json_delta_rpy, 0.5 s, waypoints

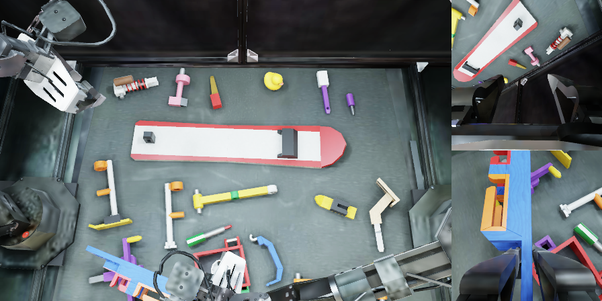R -134 85 115, 13 62 -77, 94 -33 -10, 10. L 200 274 272, 32 -34 -89, 69 73 -3, 61. Camera -127 -7 849, 35 5 -94, 3 -100 -4

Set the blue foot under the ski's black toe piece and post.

{"right": {"position": {"x": 112.5, "y": -59.6, "z": 71.7}, "rotation": {"roll": -11.4, "pitch": 17.8, "yaw": -30.6}, "grip": 0.00}, "left": {"position": {"x": -41.0, "y": -77.9, "z": -10.9}, "rotation": {"roll": -4.0, "pitch": -20.2, "yaw": -28.8}}}
